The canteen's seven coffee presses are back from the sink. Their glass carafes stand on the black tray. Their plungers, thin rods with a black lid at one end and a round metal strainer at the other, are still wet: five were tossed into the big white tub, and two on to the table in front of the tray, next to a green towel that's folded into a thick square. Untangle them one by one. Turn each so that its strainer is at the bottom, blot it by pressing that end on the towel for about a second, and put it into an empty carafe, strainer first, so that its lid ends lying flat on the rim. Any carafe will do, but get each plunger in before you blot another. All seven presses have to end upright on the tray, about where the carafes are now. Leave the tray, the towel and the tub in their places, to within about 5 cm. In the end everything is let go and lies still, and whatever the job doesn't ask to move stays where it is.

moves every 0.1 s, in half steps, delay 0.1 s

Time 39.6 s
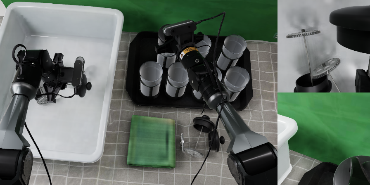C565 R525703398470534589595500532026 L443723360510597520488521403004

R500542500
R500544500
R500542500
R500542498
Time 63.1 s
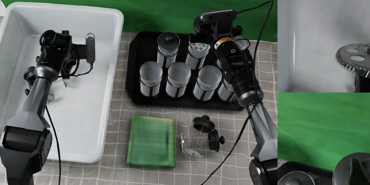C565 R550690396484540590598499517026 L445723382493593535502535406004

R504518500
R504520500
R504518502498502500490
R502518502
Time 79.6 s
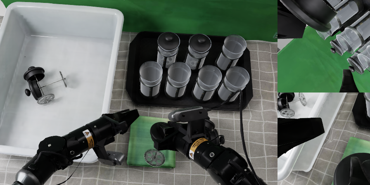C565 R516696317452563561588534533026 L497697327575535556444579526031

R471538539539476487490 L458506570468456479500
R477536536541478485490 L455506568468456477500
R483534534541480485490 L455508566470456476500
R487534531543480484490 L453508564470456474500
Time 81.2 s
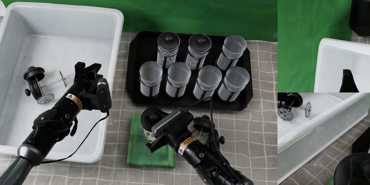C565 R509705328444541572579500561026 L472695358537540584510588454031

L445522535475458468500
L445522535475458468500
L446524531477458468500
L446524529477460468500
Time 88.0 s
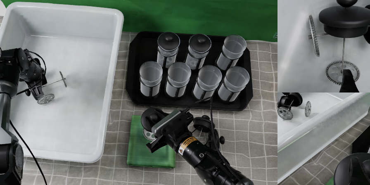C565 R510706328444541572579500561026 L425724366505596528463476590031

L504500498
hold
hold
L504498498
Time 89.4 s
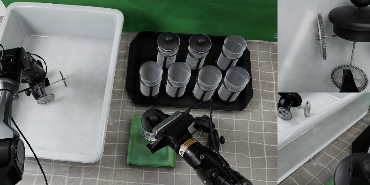C565 R510708328444540573580501560026 L426730366507597522460482590031

R502570496492500495490 L516560525
R503568494487500493490 L512544521
R505564492487500491490 L509534517
R505564490485500489490 L507528509
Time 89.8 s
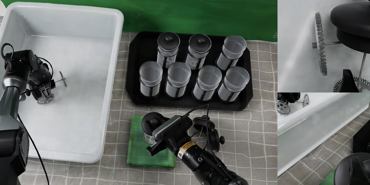C565 R510714328445540573580501560026 L427739369507598521460484590031

R507566487483498489490 L507524507
R509570487483500487490 L506518503
R509574485481500488490 L506512503
R509570485481500488490 L504508502
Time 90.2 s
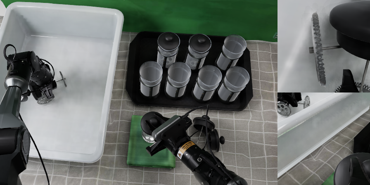C565 R510714328444539573579501561026 L427741370507597521460483590031

R509566485481500488490 L504506502
R509562485481500488490 L504506502
R509560487483500487490 L504506502
R507542491487500491490 L504506502500500500469
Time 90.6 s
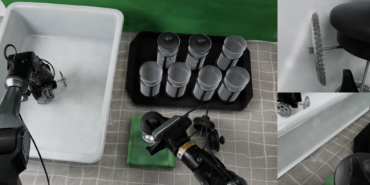C565 R510714328444539573580501561026 L428742370507597521460483590031

R505526494490500495490 L504504500498500500469
R502504496494500497490 L502502500498500500483
R500482496496500498490
R504460504
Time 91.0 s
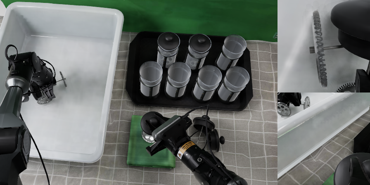C565 R510713328444539573579501561026 L428742370507597521460483590004

R507438513496504500490
R516422525498508500490 L500490500
R527418532500510500490 L500482500
R533418533498512500490 L500474500
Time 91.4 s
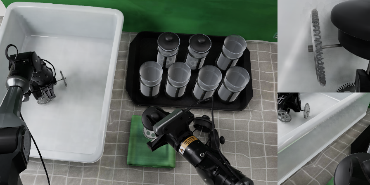C565 R511704329445540573580501559026 L428742371507597521460483590004

R526446524498510500490 L498476500
R528446524498510498490 L498466500502502500497
R536442527498512498490 L498456500
R545428532498514498490 L498446498504502502497
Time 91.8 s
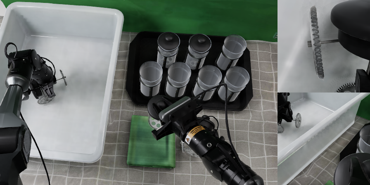C565 R515694333449540576583502555026 L429740371508598520460484590004

R534446523500510500490 L496452498
R543442537498514500490 L496432498510500501497
R558434551498520500490 L498412498514500501497
R564440569498522500490 L498410498514500501497
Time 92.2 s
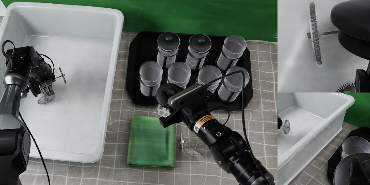C565 R521684338454540580587502549026 L429735371508597522460483590004

R561462577498522500490 L496418498514500501497
R553486580496520498490 L496430496512500501497
R551502580496520496490 L496450496508500501497
R553504580496520498490 L494464499
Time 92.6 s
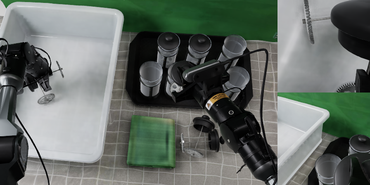C565 R530676350464539585592502539026 L429725371508596527460478589004

R555502582496520498490 L494474499
R561504579496518498490 L496476498
R563504577498518498490 L496478498
R564506575498518498490 L496478498
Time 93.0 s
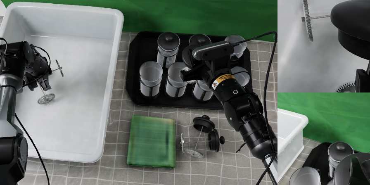C565 R539676363473539588596501529026 L429724371508596527460478589004

R566508571498518500490 L496480498
R568510569498518500490 L496486498
R570510566498518500490 L496492500
R574512564496518500490
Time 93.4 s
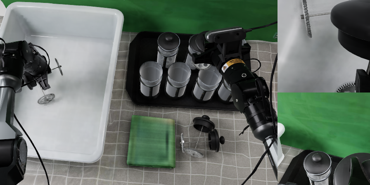C565 R549677374481539590598501520026 L429722371508595529460476589004

R575514562496518500490
R577514560498518500490
R579516556498518500490
R574516548498516502490
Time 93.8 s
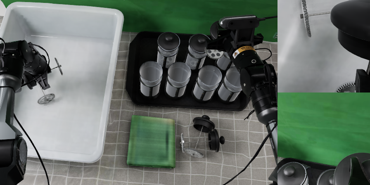C565 R561679384490539591599501511026 L429721371508595529460476589004

R568514541498514500490
R557512533498512500490
R540508525498508502490
R534508519498506502490
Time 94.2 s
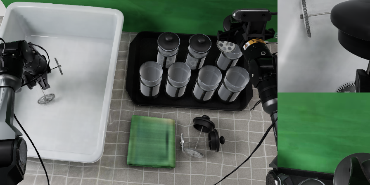C565 R570681390496539592600501504026 L429721371508595529460476589004

R529508516498506500490
R529508516498506500490
R527508514496506500490
R527506512496506500490
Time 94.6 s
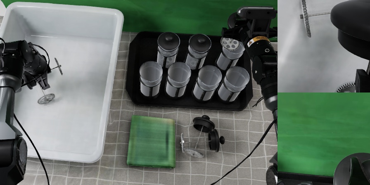C565 R574681392498539592600502501026 L429721371508595529460476589004

R525506512498506500490
R525506512
R523506510
R519504508
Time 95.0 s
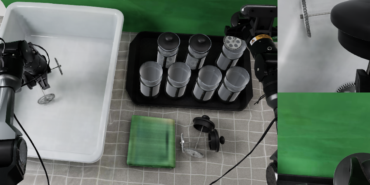C565 R577682393500540592600502499026 L429721371508595529460476589004

R515502507
R510502505
R508502503
R508502503
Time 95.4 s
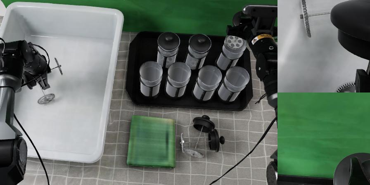C565 R578682394500540592600502499026 L429721371508595529460476589004

R508502503
R506502503
R504502502
hold
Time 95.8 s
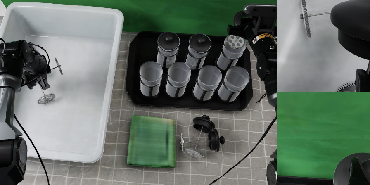C565 R578682394501540592600502498026 L429721371508595529460476589004

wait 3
R502506500
R502512500498502500490
R502510500
R502510500
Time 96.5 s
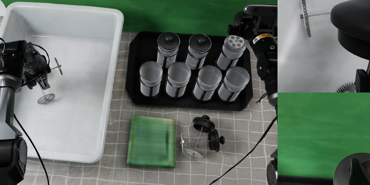C565 R579683394501540592600502498026 L429721371508595529460476589004

R500508500
R500508500
R500508500
R500512500
R500518500
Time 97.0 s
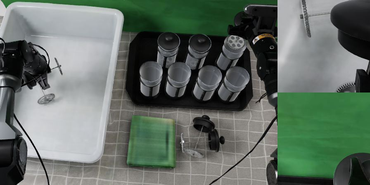C565 R579683394501540591600502498026 L429721371508595529460476589004

R500520500
R498520500
R498520502
R498516502
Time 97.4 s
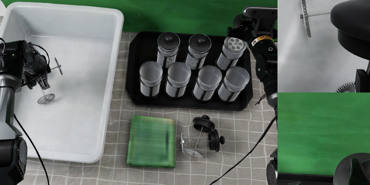C565 R579686394502541591600502497026 L429721371508595529460476589004

R498516502
R498518500
R498516500
R498518500
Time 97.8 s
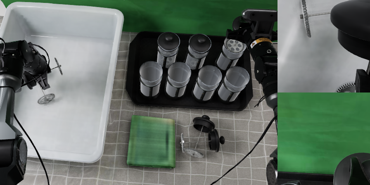C565 R579689394502541591600502497026 L429721371508595529460476589004

R498518500
R498518502
R498518502
R498518500
